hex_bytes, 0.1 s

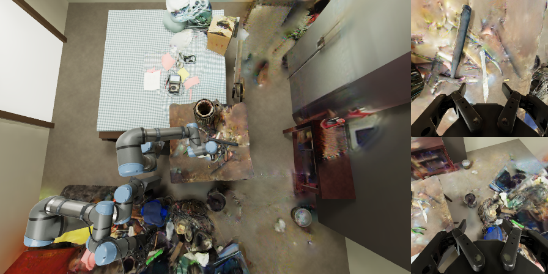R -278 959 -435, 45 87 -19, -36 -2 -93, 87. L 56 1264 72, 6 100 -4, 9 -5 -100, 88. Camera 1391, 0 99 15, 100 0 0

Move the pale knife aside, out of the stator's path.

80080080080080080000A8088138D08217DC7D4000
